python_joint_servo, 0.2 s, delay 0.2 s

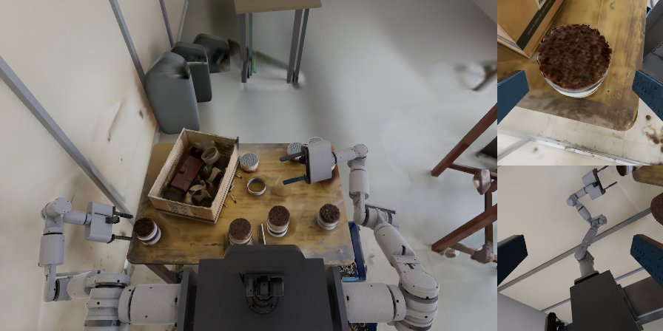R joints -39 86 102 -38 81 117 27, 480 -109 410, -27 96 -2, -45 -15 -88, 94. L joints -96 -44 79 -87 -83 97 82, 366 553 139, 13 -60 -79, -98 -21 -1, 94. Camera -121 28 1362, 55 0 -84, -1 -100 -1
right.servo_j([-0.673, 1.499, 1.785, -0.664, 1.412, 2.040, 0.474])
right.gripper.move(0.094)
left.servo_j([-1.670, -0.764, 1.381, -1.515, -1.445, 1.700, 1.425])
left.gripper.move(0.094)

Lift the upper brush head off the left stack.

right.servo_j([-0.674, 1.465, 1.679, -0.905, 1.341, 2.016, 0.156])
